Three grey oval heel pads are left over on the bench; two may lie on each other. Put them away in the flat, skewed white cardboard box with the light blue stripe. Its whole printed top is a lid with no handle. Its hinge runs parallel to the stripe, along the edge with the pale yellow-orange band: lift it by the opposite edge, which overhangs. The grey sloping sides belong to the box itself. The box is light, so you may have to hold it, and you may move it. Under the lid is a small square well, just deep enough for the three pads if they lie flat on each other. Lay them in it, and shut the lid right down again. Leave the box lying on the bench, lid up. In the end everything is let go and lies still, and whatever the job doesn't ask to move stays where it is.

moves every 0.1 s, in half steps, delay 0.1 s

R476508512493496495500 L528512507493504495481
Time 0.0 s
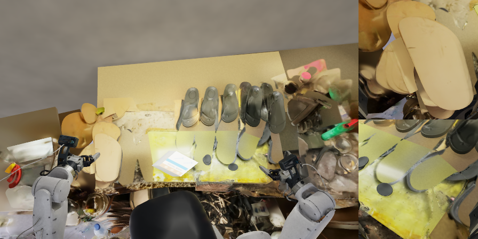C561 R602758349452527584587500550127e592780242 L406749353512558580599500485126e393755237

R451516521487490490500 L555524513485506490481
R435516528485486488500e546478499 L566528518482508486488e474472533
R456510519491490490500e549474485 L544516513490506492500e468466515
R455518515489490489500 L537520510489504496480
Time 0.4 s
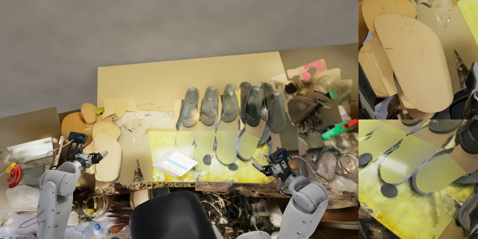C561 R594761353450536579584499554127e596778243 L416753356520564574598491482108e391753242

R447522520485490488500 L555528513485506490480
R434518525485486488500e557466518 L567530516482508486488e489480543
R457510517490490492500e558462506 L545520511488506491500e483472528
R458520514487490490500 L538520513489506496480
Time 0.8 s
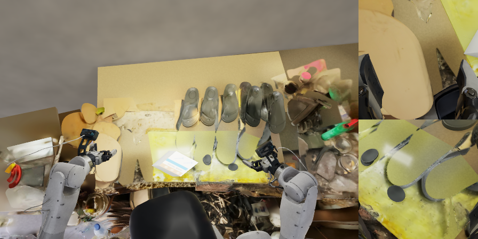C561 R584764357448547571580498560127e605773245 L427758358528569567596481479088e389750249

R447524520485490488500 L552528514485506490480
R437522524485488488500 L567532516482508486488
R457514515490490492500e544462530 L543520511488504491500e495482530
R459514516488490491500e550452533 L543520511488504491481e491478529
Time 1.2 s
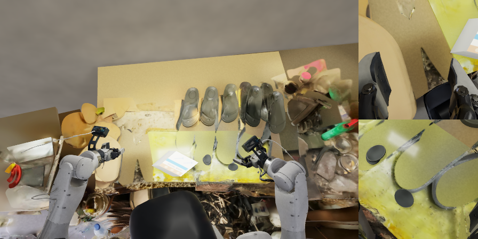C561 R574768361447557563576499565127e612768252 L437763360536573558593472477069e391750256

R452526518484490487500 L547532512484506492481
R440526521484488487500 L563538514483508489488
R459514516490492492500 L543524511488506491500
R461514517491492490500e521462549 L543524511488506491487e507490531
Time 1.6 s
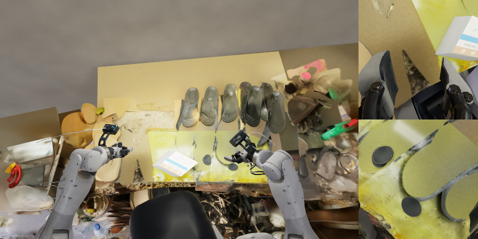C561 R564772365448566554572500570127e619760262 L447769362543576549590464476051e393749263

R451522519485490488500e515460566 L551532514485506490488e511490539
R443526520484486485500 L557540514482506491492
R460514514490492492500 L541526510488504491500
R457512517491492494500 L542526508487504490488
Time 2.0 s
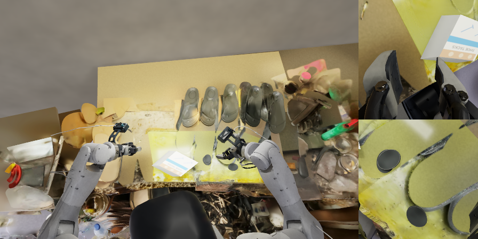C561 R555777368450575543567501575127e619755275 L458775365551577539586455477038e396748270

R451522519487490489500e475488568 L549534511483506489488e522496537
R437522523485488488500e467482577 L562540512482508486493e527494541
R462514515490492492500 L534530511490504494500
R457514515490492492500 L538530508490504494488
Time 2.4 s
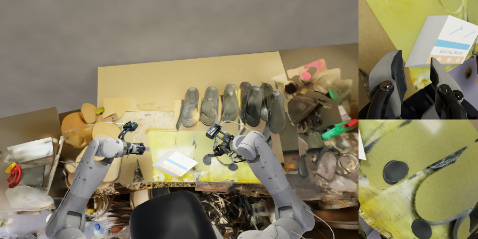C561 R545781371453582533562503579127e613754287 L467782366558576528581446479027e402749277

R452524518485490488500 L549536511485506488488
R436524520485488490500e453478570 L560544511482508486492
R460516514490494492500e482466546 L538530508488504493500e522490530
R464516516491494490500 L538528508488504493491e522488530
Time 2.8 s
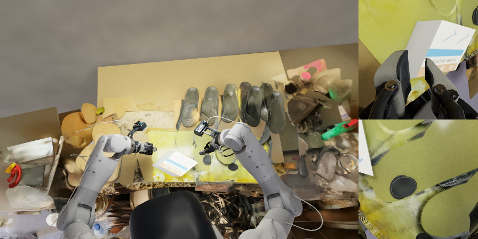C561 R535786374457587522557507582127e604753298 L477789368565574518576438481015e409750283

R452524518487490489500 L543540511485506490492
R444526517485488490500 L554544511483508489500
R461518512490492492500e464468542 L538532508488504493500
R470514512492494493500e475462535 L515512506495500496500
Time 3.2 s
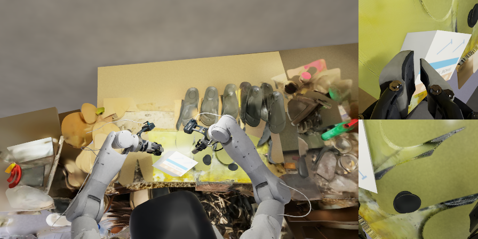C561 R526790377462592512552511585127e595750308 L486796370570570508571431484004e416749289

R475516514491496490500
R472514510492496493500 Le489486506
R478510506493496495500 Le489484506
R484508507495496496500e486468520 L494504500
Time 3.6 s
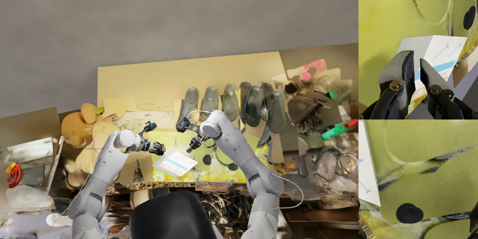C561 R520793379466594505549513586127e588745313 L488797370572569507569430485004e417748291

R487508506497496497500e493462519
R495506507498498493500
R493506506
R488506504496498499500
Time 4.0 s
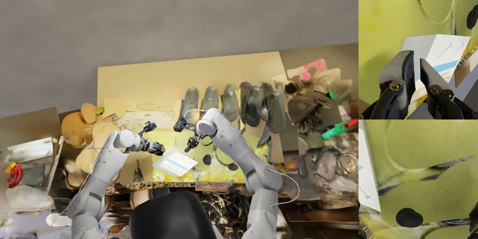C561 R518795380468595502548514587127e586740317 L488797370571570507570430485004e417747291

R490506504497498497500e490470515 Le491486507
R492504503e496464516 Le491486507
R504502506 L496502500
R506502502
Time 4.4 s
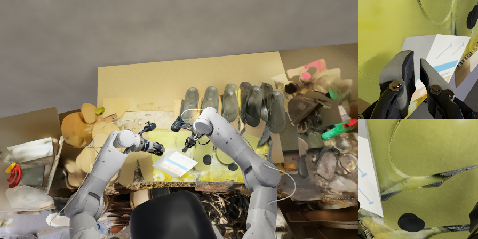C561 R515795380469595500547515587127e583736319 L487797370571570508570430485004e416746291

hold
hold
hold
hold
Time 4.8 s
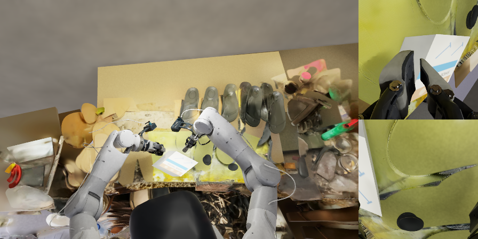C561 R516796380470595501547514587127e584736319 L488797370571570507570430485004e416746291

hold
hold
L503508499
L505516498
L506522496
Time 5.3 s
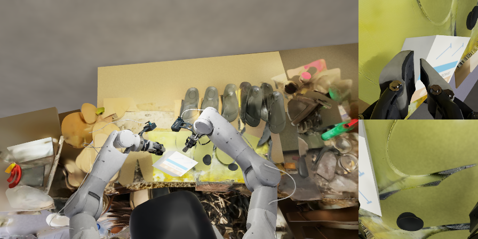C561 R516796381470595501547514587127e584736319 L488797370571570508570430485004e416746291

L506520496
L506518496
L506520496
L507522494
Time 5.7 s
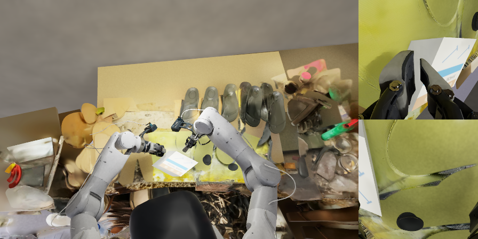C561 R516796381470595501547514587127e584736319 L488801370571570508570430485004e417747291

L507522494
L506514496
L503510497
L503510499
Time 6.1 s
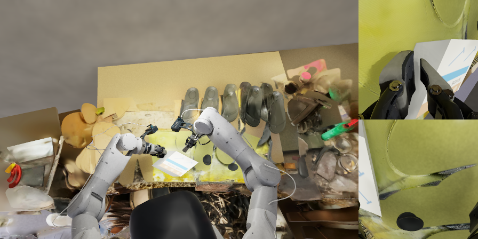C561 R516796381470595501547514587127e584736319 L489804369571570508570430485004e417748291

L503512497
L503510497
L501512496e497494503
L501512496e497494503
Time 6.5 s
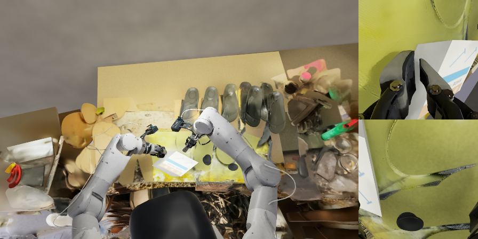C561 R516796381470595501547514587127e584736319 L489804370572569508569430485003e418748291

L498514495
L498514495
L496514494
L496514494
L498516495
R509520506505500498500 L498516495
